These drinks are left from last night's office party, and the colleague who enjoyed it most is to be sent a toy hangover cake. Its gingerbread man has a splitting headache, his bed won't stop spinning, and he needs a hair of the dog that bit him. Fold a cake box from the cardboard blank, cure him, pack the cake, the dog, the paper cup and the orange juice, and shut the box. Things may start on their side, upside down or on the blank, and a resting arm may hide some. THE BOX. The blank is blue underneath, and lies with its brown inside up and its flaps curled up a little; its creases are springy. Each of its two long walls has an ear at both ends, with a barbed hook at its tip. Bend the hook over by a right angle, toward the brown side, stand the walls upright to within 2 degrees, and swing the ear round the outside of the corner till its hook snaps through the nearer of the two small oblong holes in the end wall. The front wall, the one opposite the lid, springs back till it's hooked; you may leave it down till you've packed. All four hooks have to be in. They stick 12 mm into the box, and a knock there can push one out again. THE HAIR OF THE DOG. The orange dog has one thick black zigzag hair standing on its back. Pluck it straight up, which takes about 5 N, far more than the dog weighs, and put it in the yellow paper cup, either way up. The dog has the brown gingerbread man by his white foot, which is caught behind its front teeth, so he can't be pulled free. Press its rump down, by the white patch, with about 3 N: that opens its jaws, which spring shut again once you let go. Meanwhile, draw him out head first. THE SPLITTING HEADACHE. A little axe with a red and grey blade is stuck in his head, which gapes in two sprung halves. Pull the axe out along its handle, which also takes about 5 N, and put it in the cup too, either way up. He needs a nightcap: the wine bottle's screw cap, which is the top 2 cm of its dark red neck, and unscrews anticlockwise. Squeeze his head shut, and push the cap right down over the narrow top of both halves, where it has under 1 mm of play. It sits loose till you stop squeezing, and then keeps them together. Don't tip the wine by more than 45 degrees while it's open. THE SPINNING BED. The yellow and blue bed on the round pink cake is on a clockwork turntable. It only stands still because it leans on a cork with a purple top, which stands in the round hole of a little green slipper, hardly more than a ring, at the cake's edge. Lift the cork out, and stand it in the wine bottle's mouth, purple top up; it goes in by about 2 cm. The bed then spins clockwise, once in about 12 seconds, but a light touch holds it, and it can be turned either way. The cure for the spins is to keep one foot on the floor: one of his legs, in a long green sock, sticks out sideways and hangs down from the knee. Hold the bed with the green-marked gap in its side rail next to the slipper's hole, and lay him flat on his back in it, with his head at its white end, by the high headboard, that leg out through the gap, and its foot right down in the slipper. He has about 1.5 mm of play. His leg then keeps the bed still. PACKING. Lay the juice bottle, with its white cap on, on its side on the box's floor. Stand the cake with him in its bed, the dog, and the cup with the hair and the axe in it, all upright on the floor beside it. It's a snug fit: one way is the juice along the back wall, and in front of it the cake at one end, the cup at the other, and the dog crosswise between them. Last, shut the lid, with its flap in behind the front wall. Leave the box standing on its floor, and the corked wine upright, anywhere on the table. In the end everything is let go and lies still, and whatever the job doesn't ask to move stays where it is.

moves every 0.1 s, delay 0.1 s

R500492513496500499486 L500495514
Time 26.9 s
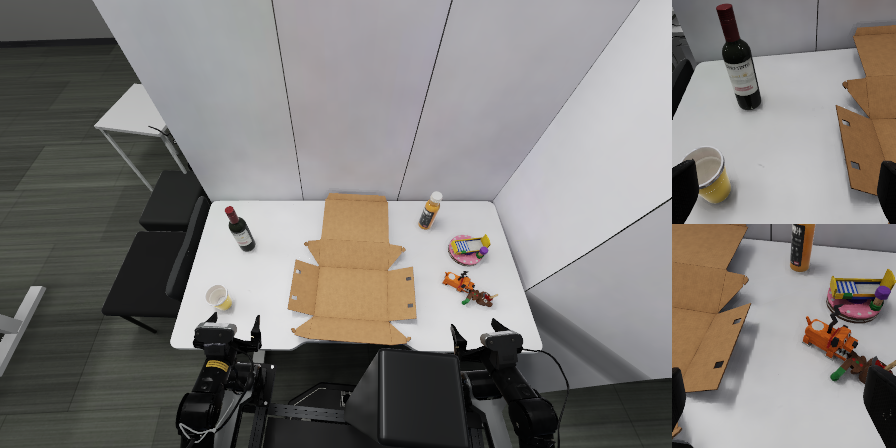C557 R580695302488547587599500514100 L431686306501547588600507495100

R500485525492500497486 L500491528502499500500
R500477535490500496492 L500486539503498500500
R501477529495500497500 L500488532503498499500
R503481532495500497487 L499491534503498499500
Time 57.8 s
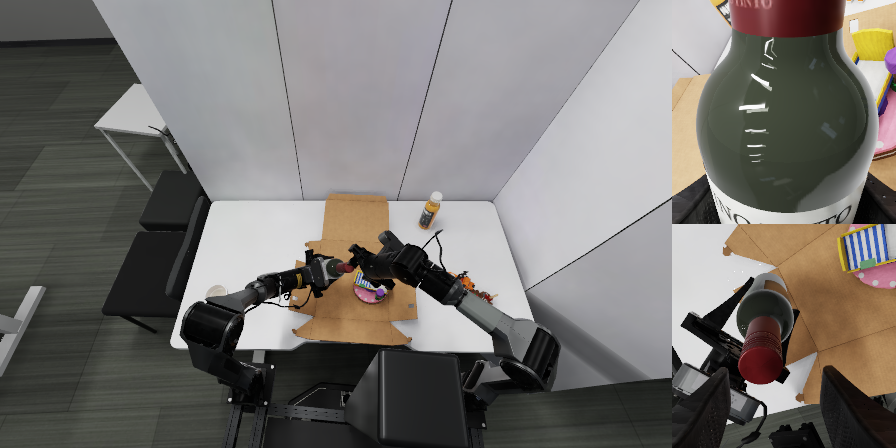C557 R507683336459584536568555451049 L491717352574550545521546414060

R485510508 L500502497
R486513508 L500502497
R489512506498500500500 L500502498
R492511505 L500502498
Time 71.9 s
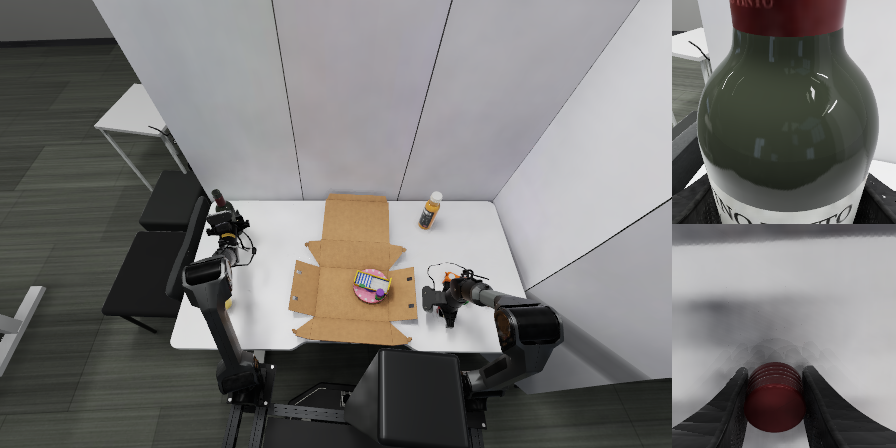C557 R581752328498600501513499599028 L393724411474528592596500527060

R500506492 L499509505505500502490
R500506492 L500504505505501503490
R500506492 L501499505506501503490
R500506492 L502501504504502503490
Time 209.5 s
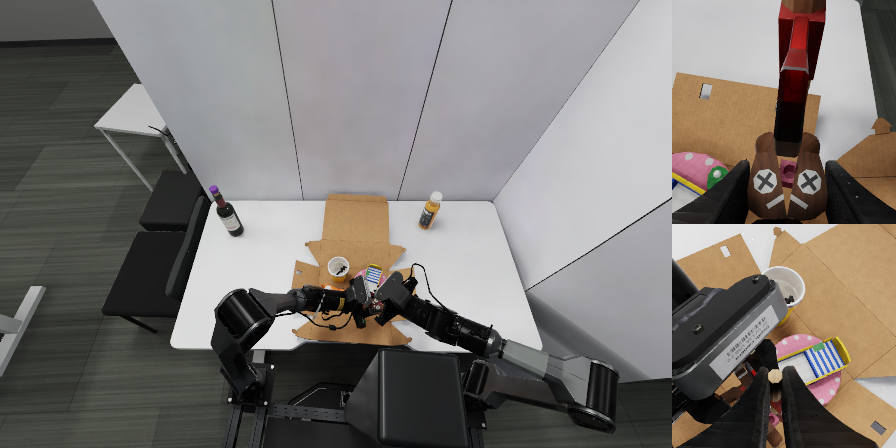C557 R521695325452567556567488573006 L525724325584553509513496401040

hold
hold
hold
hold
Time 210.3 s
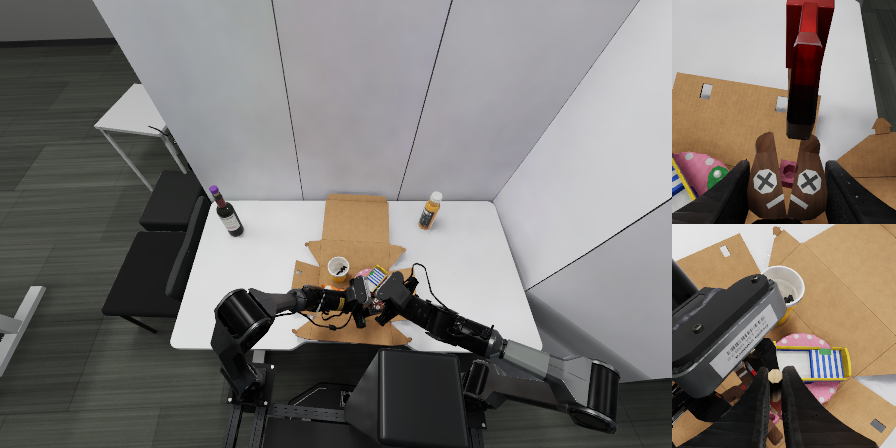C557 R522694325452567556568488573006 L525724325584553509513496401040

hold
hold
hold
hold
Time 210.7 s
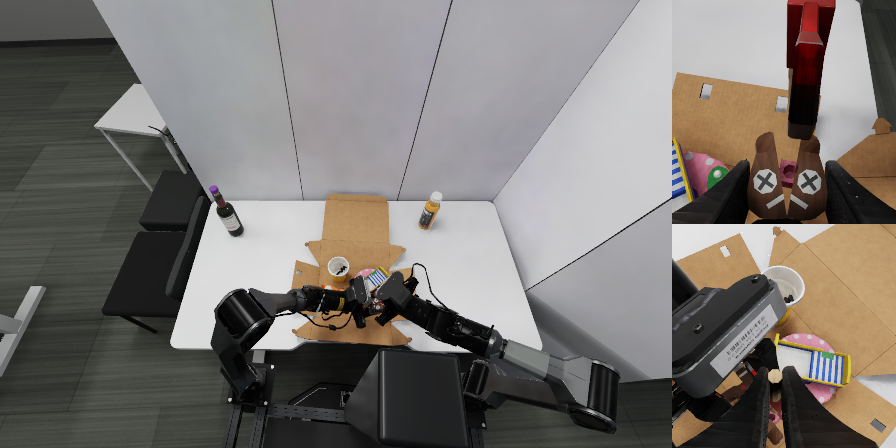C557 R522694325452567556568488573006 L525724325584553509513496401040

hold
hold
hold
hold
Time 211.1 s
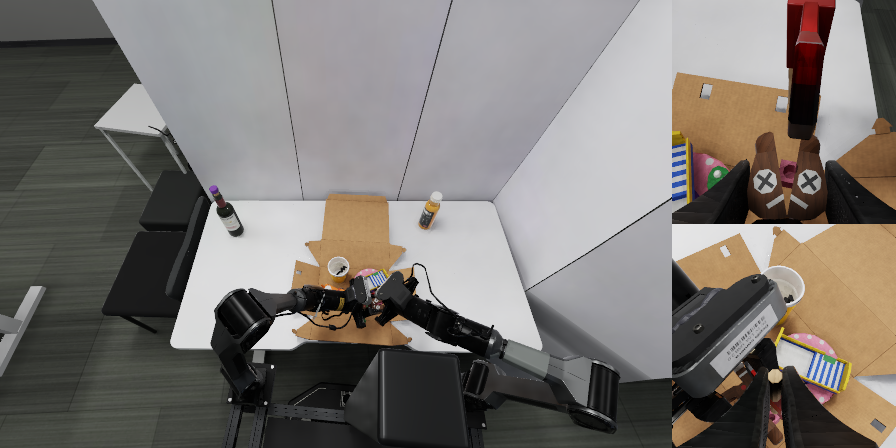C557 R522694325452567556568488573006 L525724325584553509513496401040

hold
hold
hold
hold
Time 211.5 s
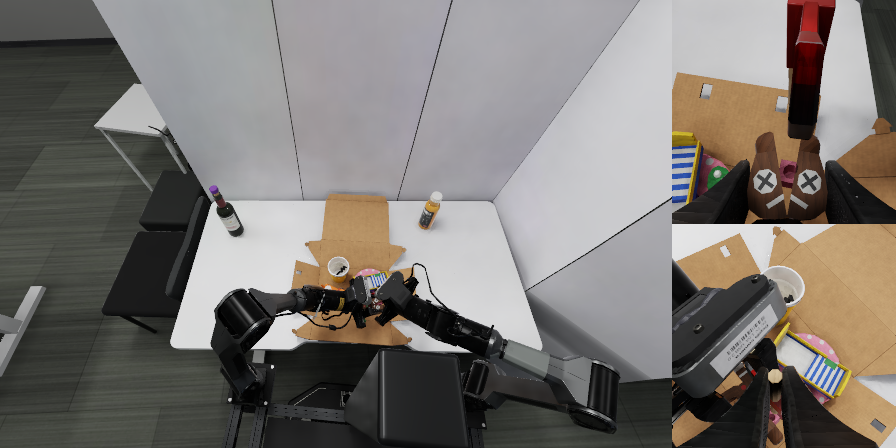C557 R522694325452567556568488573006 L525724325584553509513496401040

hold
hold
hold
hold
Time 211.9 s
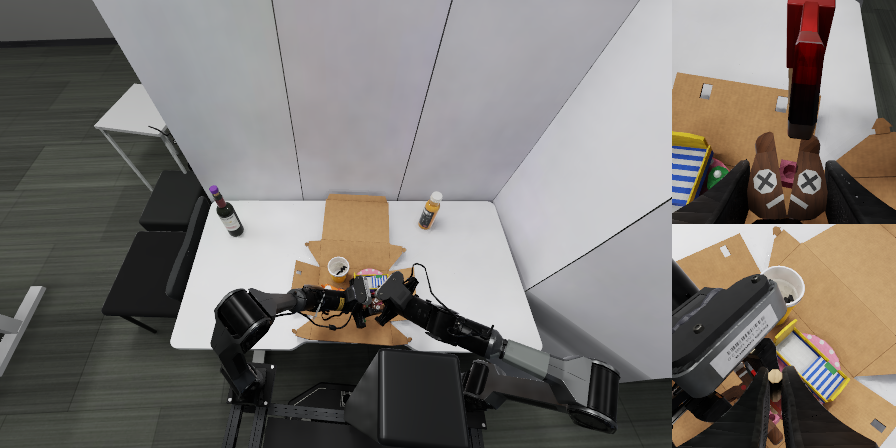C557 R522694325452567556568488573006 L525724325584553509513496401040

hold
hold
hold
hold
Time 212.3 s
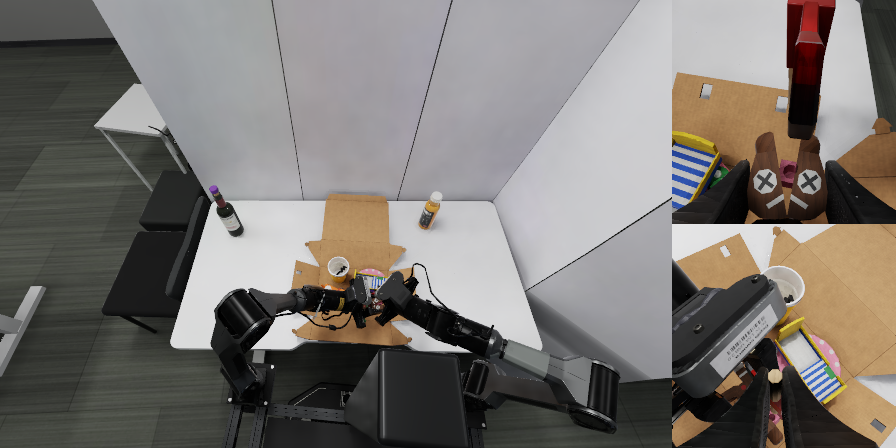C557 R522694325452567556568488573006 L525724325584553509513496401040

hold
hold
hold
hold
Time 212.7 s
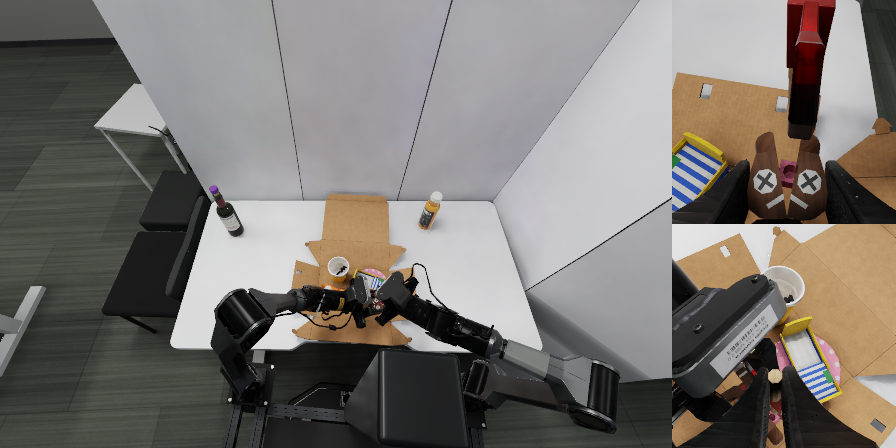C557 R522694325452567556568488573006 L525724325584553509513496401040

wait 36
L489499492500500500490
R500501500 L478498484
L470498478500500500462
L468496477500500499465
L468494478500500498466
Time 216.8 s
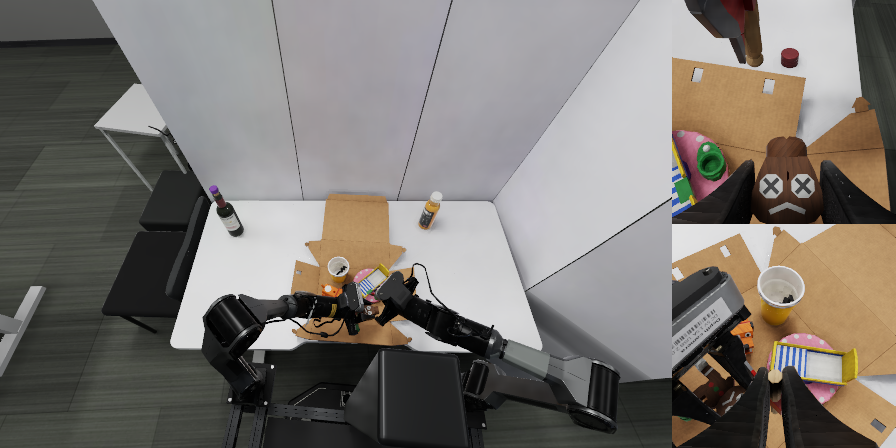C557 R522694325452567556568488573006 L518724319583555508512496401035

L468494478500500498466
R490502510498501498494 L472494480
R479504521496502497494 L476496481
R471505528494502496494 L479496483
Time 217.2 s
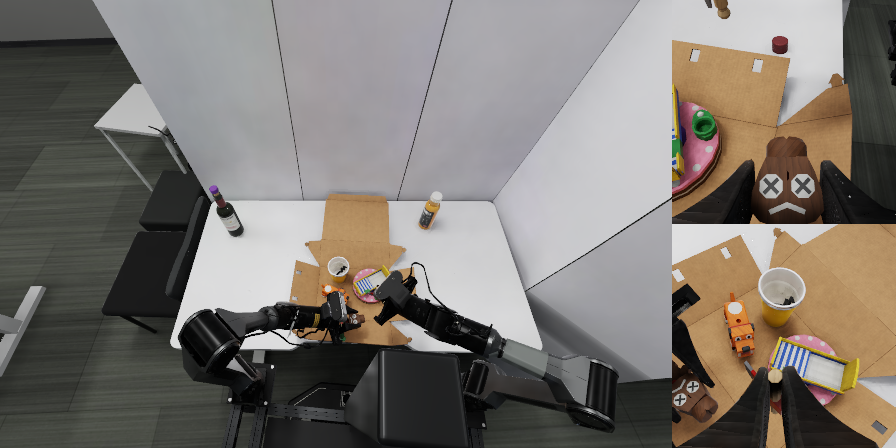C557 R520694326452568556568489573006 L507722312583554510514496401035

R470508532494502496494 L486497488
R471509532494502497494 L494498493
R472509532494502498494 L499498497
R473511533494501499494 L500498499
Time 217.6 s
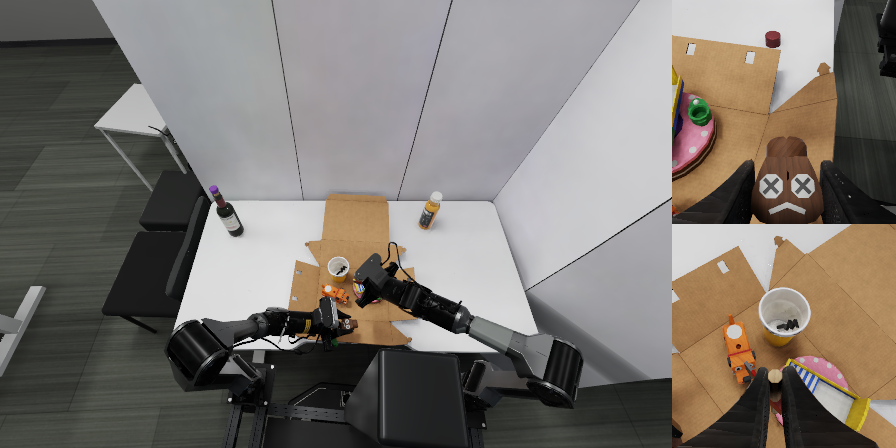C557 R510695336455572552569491572006 L502722309584554510513497401035

R474513534494501499494 L500498499
R475514534494501499494 L500498499
R476516534495501500494 L501498499
R477518535495501500494 L501499499
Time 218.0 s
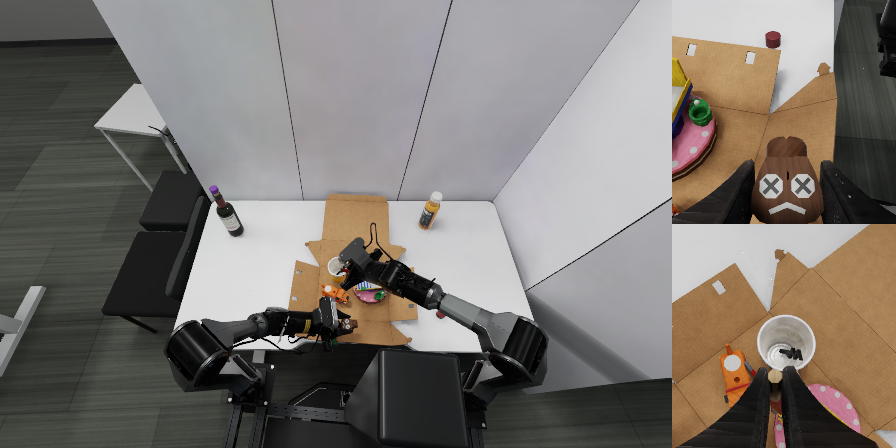C557 R501698347455575548570496572006 L502722309584554510513498401035

R479520535495501500494
R481525533495501500494 L501499499
R483529530496501500494
R489523520
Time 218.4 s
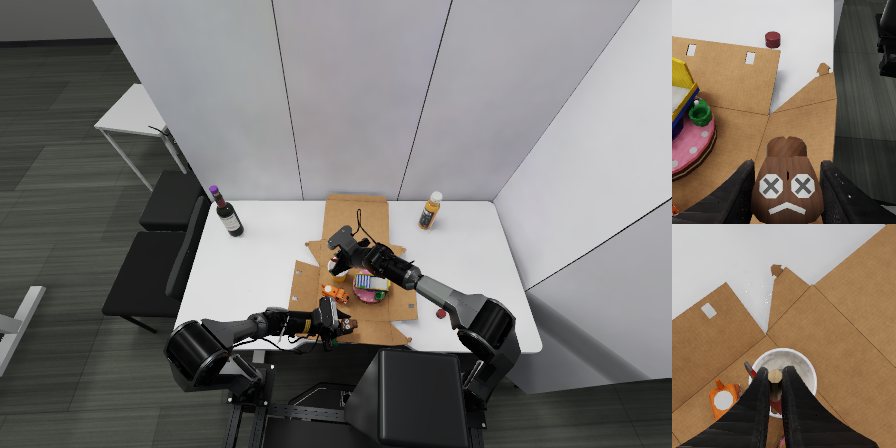C557 R494705358455577545570499571006 L502721309584554509513498401035

R494524513
R496525508
R497530506
R500537504
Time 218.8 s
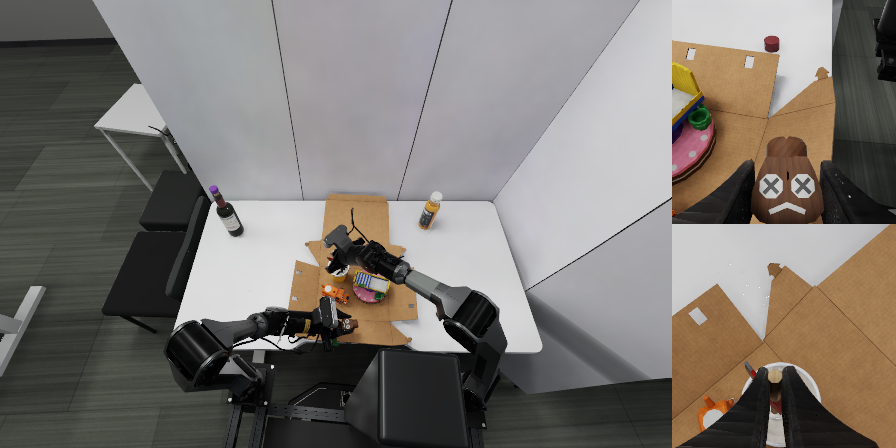C557 R491712362455578544570500571006 L503721309584553509512497401035

R502538503
R503534502
R503528502
R503519502
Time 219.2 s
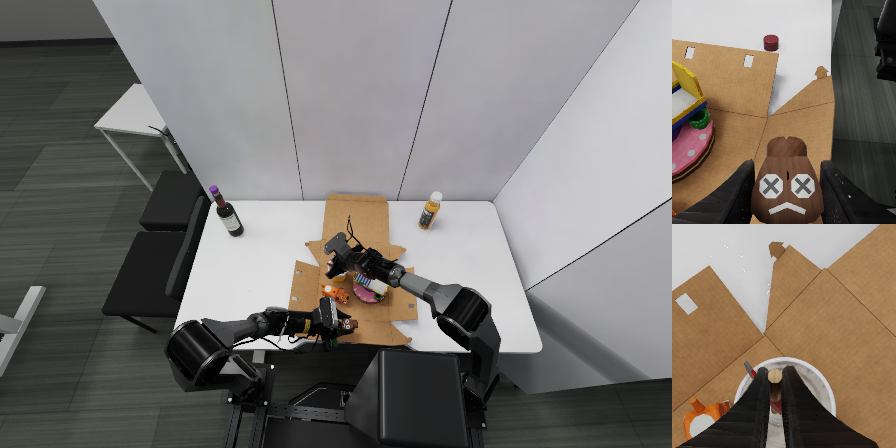C557 R491722362455578543570501571006 L503721309584553509512497401035

R503516502
R504515502
R504516502
R504516501
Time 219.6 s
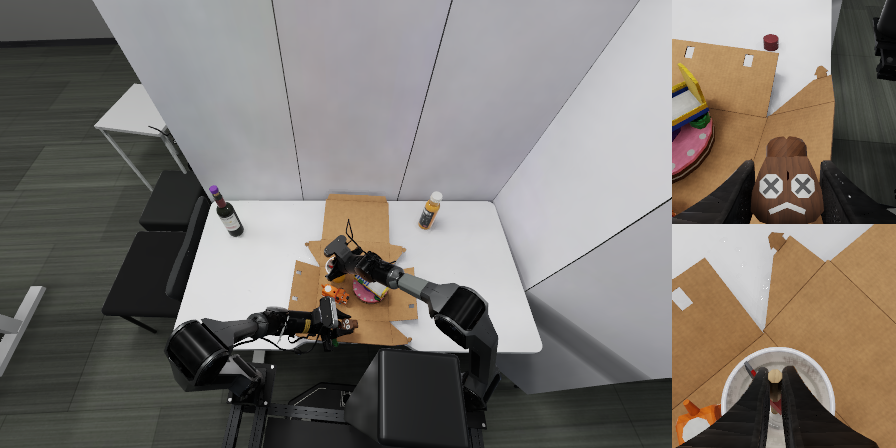C557 R490726362454578544570501571006 L503721309584553509512497401035

R504516501
R504515501
R504515501
R504512501
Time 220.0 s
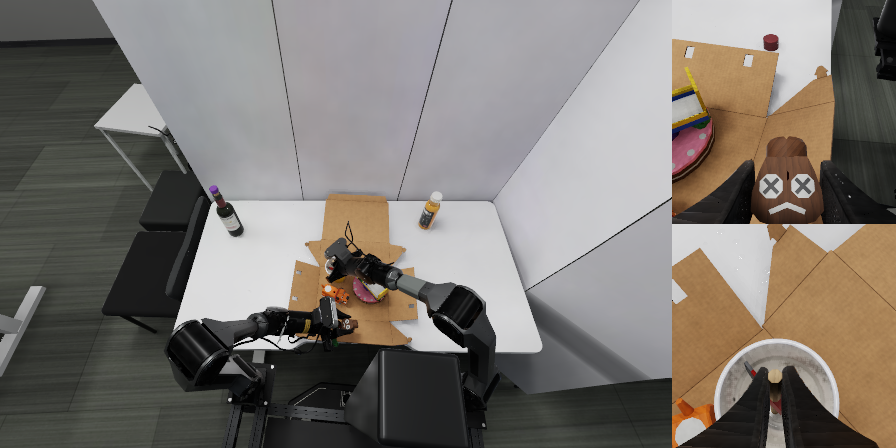C557 R491729361455578544571501571006 L503721309584553509512497401035

R504509501
R504507501
R504506502
R504506502
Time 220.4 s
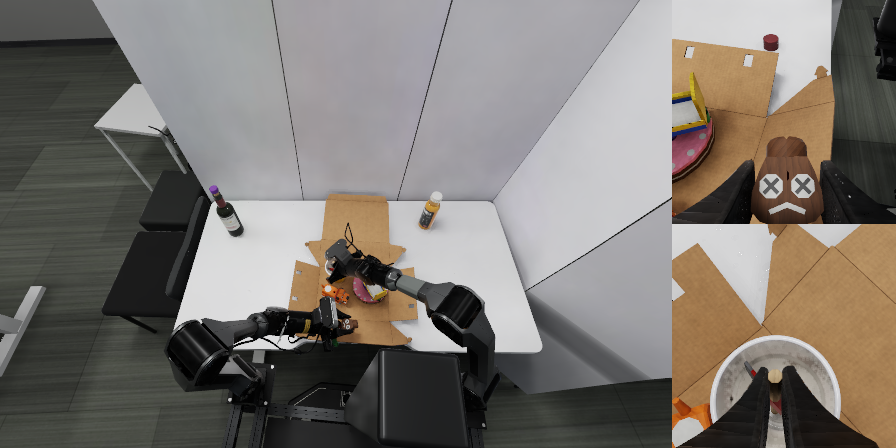C557 R491730361455578544571501571006 L503721309584553509512497401035

R504506502
R504506501
R504506501
R503506501
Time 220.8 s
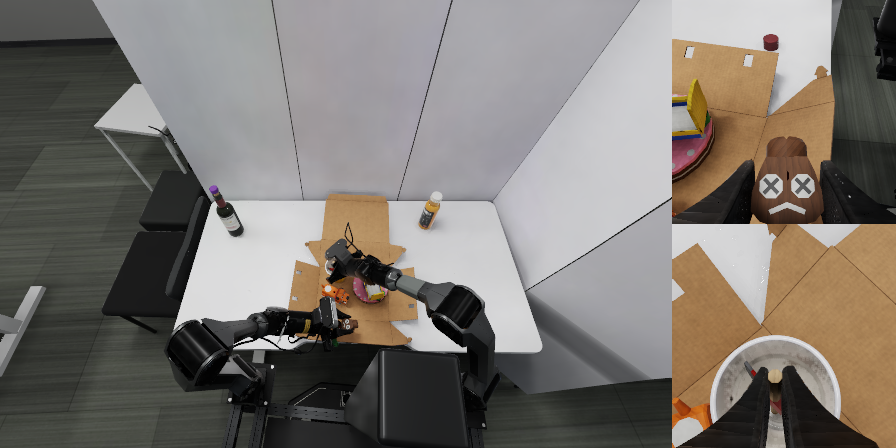C557 R491730361455578544571501571006 L503721309584553509512497401035

R503506502
R503506502
R503506501
R503506501
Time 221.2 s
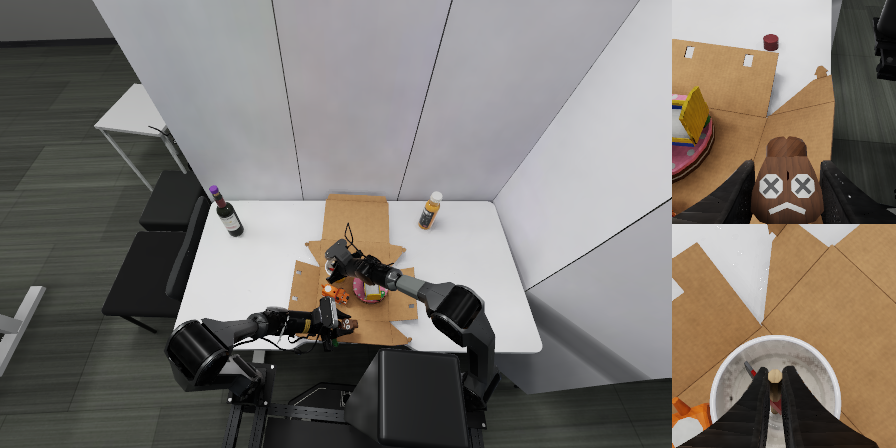C557 R491730361455578544571501571006 L503721309584553509512497401035

R503506502
R503506502
R503506501
R503505501
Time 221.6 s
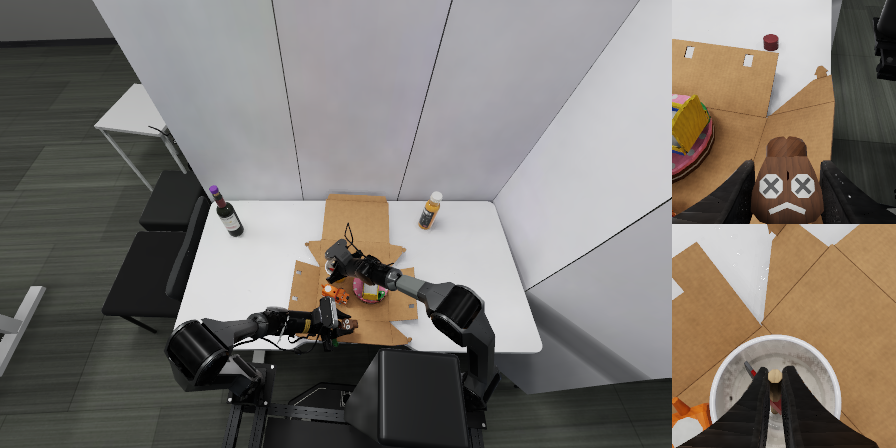C557 R491730361455578544571501571006 L503721309584553509512497401035

R503505502
R503505501
R503505501
R503505502
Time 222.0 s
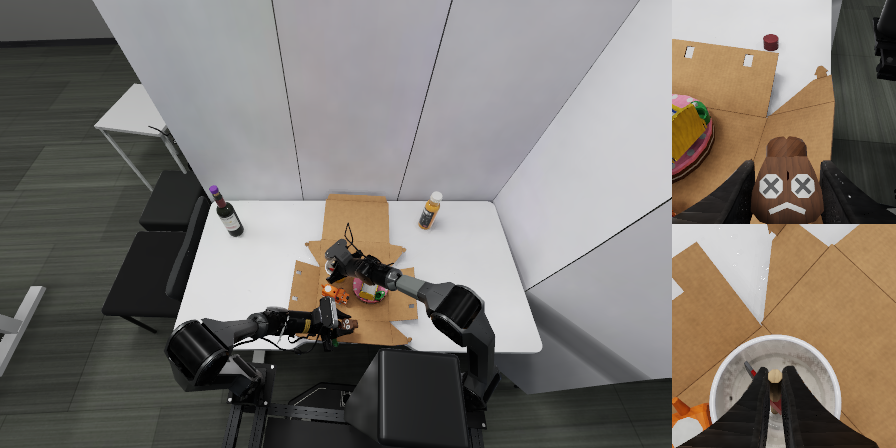C557 R491730361455578544571501571006 L503721309584553509512497401035

R503505502
R503505501
R503505501
R503505502
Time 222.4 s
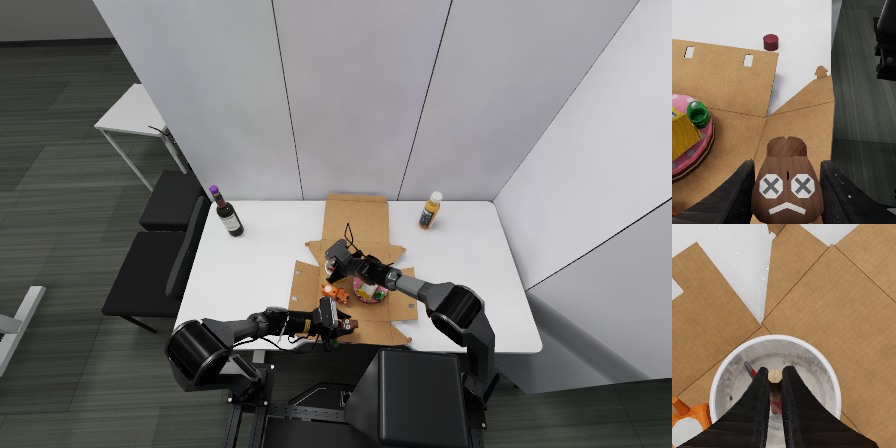C557 R491730361455578544571501571006 L503721309584553509512497401035

R503505501
R503505501
R503505502
R503505501
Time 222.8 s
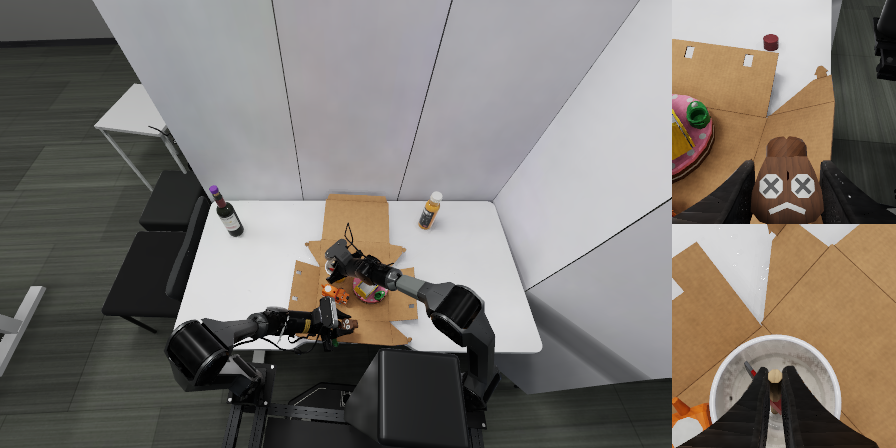C557 R491730361455578544571501571006 L503721309584553509512497401035

R503505501
R503505502
R503505501
R503505501
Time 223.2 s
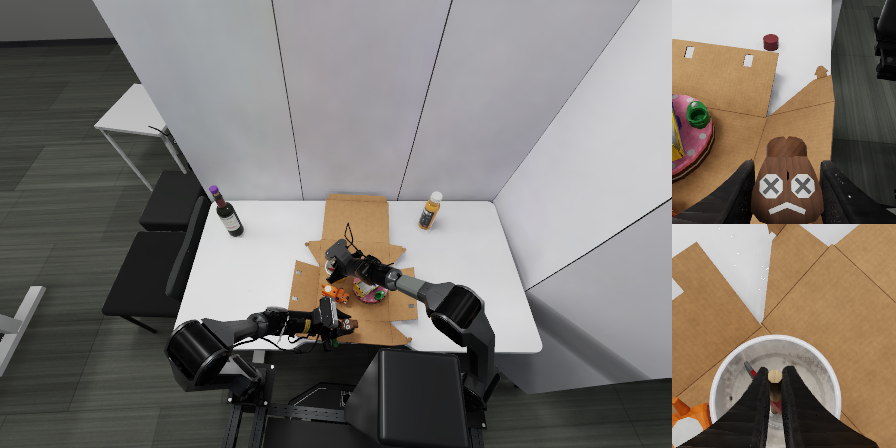C557 R491730361455578544571501571006 L503721309584553509512497401035

R503505501
R503505501
R503505502
R503505502
R503505501
R502504501
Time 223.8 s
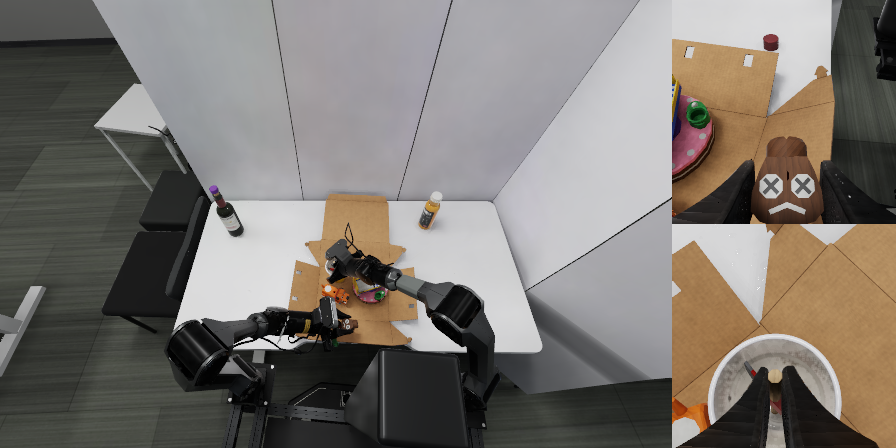C557 R491731362455578544571501571006 L503721309584553509512497401035

R502503500
R502502501
R502503500
R501502501
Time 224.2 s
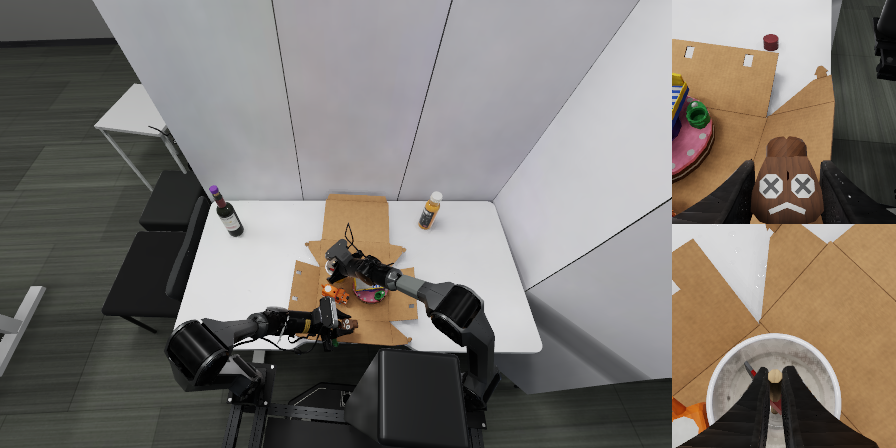C557 R491731362455578544571501571006 L503721309584553509512497401035

R501502501
R501502501
R501502501
R501502501
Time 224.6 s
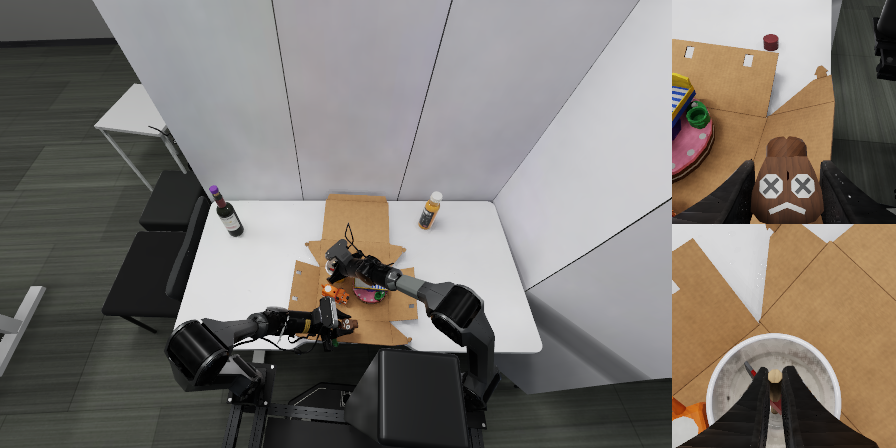C557 R491731361455578544571501571006 L503721309584553509512497401035

R501502501
hold
hold
hold
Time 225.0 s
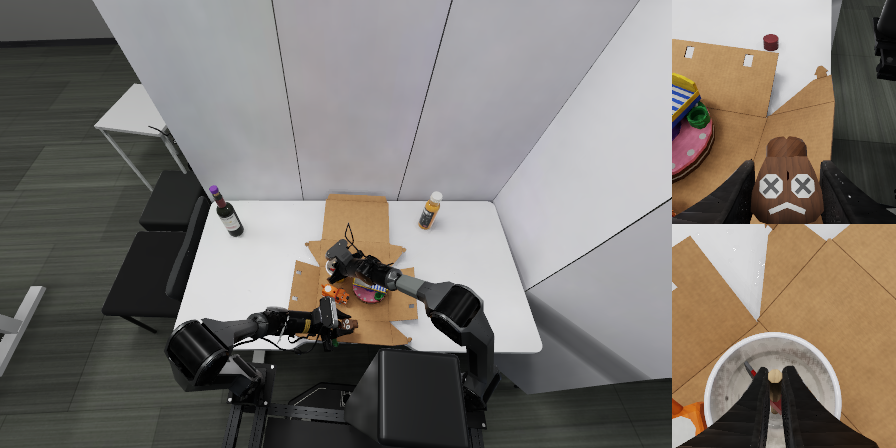C557 R492732362455578544571501571006 L503721309584553509512497401035

hold
hold
hold
hold
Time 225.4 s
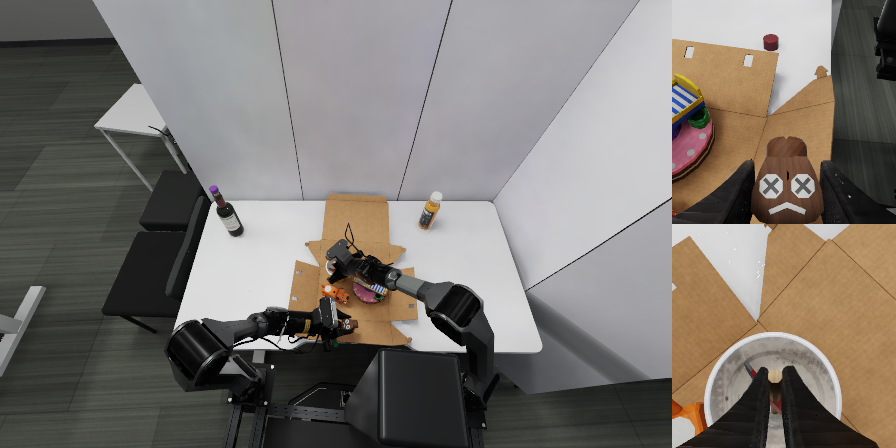C557 R492732362455578544571501571006 L503721309584553509512497401035

hold
hold
hold
hold
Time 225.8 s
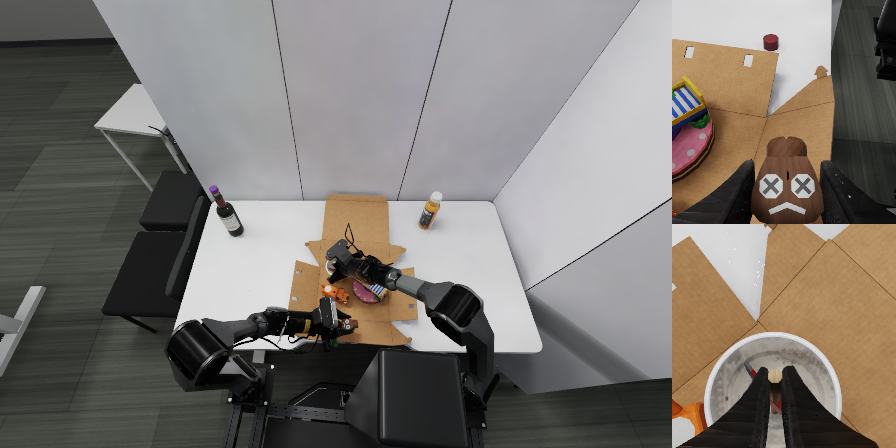C557 R492732362455578544571501571006 L503721309584553509512497401035

hold
hold
hold
hold
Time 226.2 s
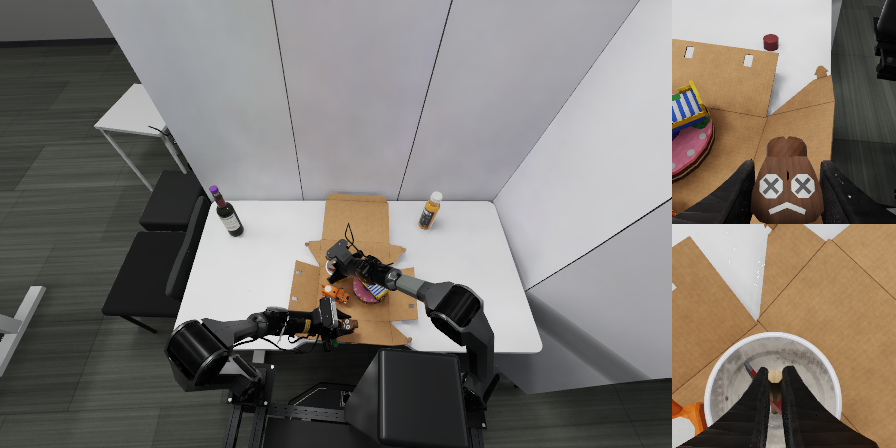C557 R492732362455578544571501571006 L503721309584553509512497401035

hold
hold
hold
hold
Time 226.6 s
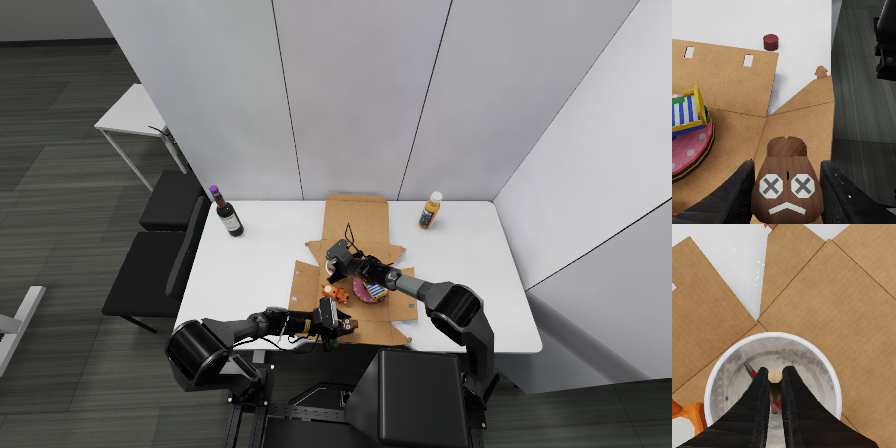C557 R492732362455578544571501571006 L503721309584553509512497401035

hold
hold
hold
hold
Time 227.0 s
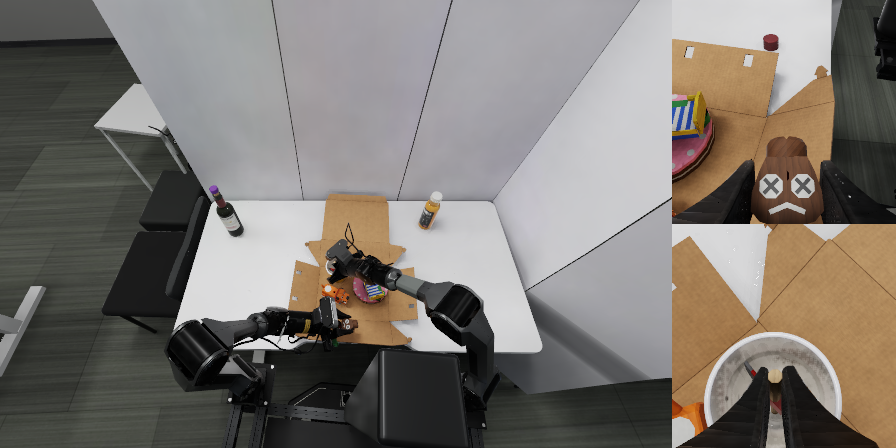C557 R492732362455578544571501571006 L503721309584553509512497401035

hold
hold
hold
hold
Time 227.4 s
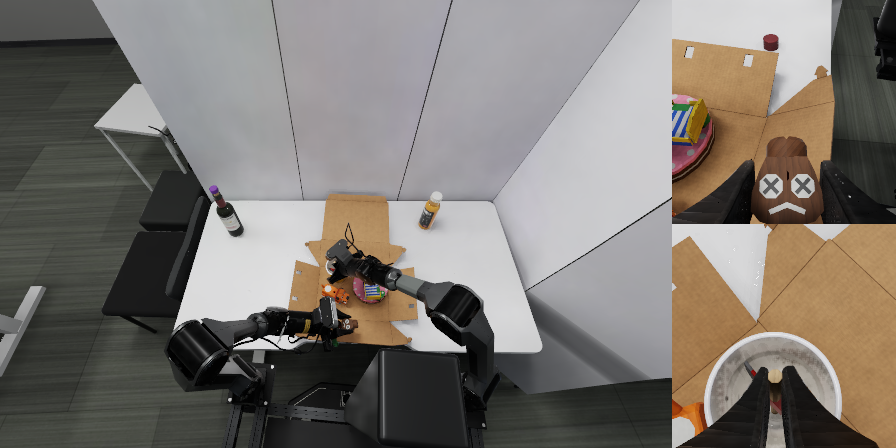C557 R492732362455578544571501571006 L503721309584553509512497401035

hold
hold
hold
hold
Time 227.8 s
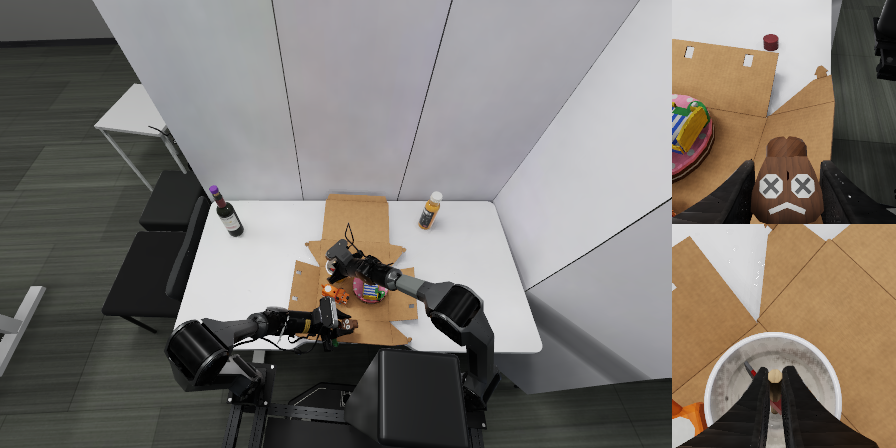C557 R492732362455578544571501571006 L503721309584553509512497401035

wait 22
R500500500500500500518
R500500500500500500518
R503486497500500500514
R507472494
R516461491499501500500
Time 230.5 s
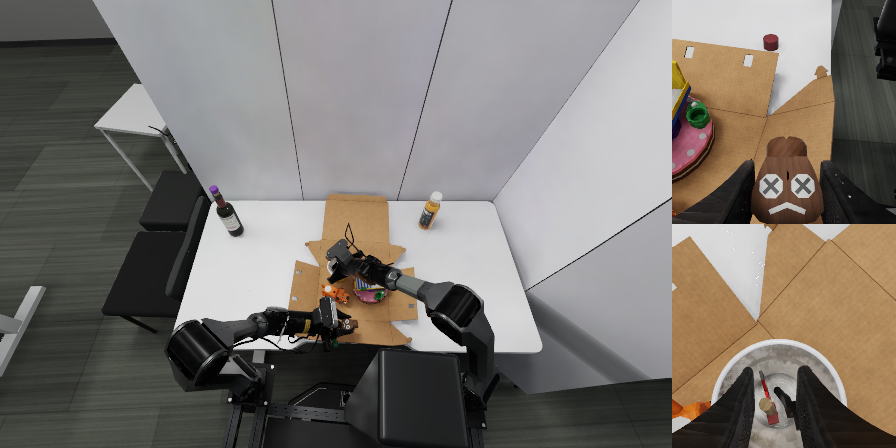C557 R492730362456578544571501571023 L503721309584553509512497401035

R522456490498502499500
R533471493495505497505
R541487496493507496505
R547499499492509495500
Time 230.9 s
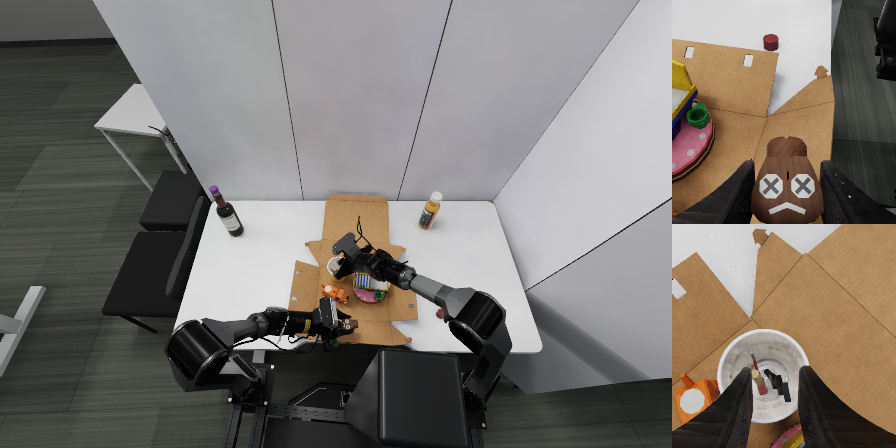C557 R499719360458579544573500569026 L503721309584553509512497401035

R534501498494507496500
R533501498494507496500
R537501497494508497500
R544502497493510496500
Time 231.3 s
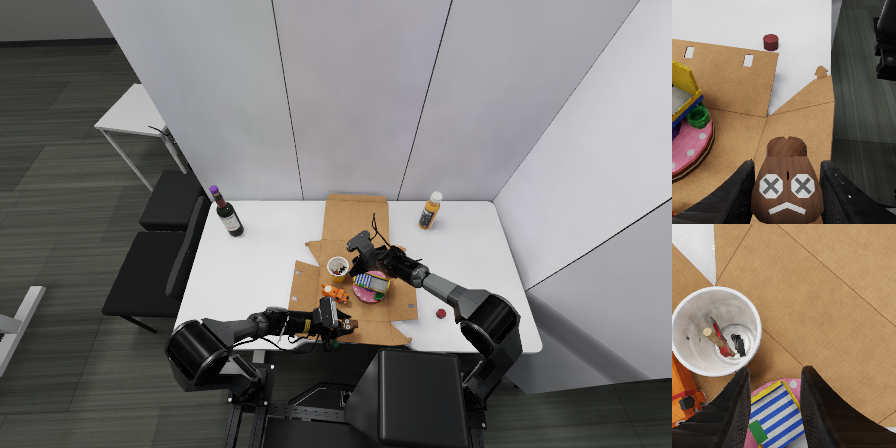C557 R511719360465584542578501563027 L503721309584553509512497401035

R534501497494508497500
R534501495493508497506
R537501493493509497506
R544502492492510497500
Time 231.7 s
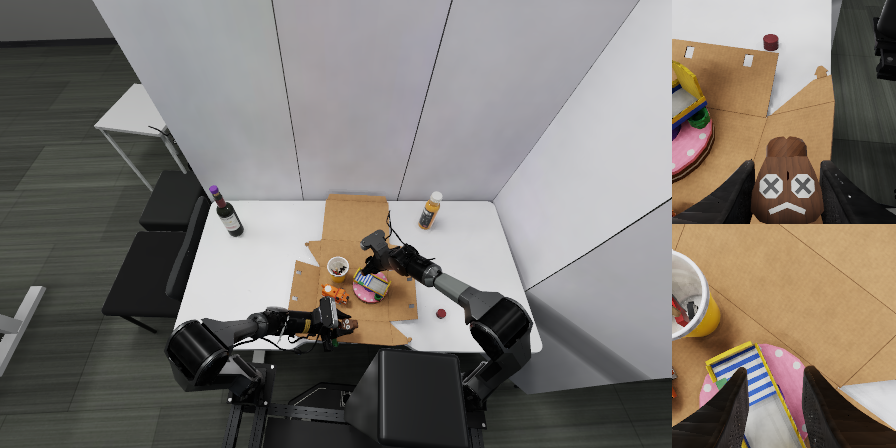C557 R523720359472587540583501555030 L503721309584553509512497401034

R533502492493508498500
R532502490493509498505
R535502487492510498505
R541503484491511497500
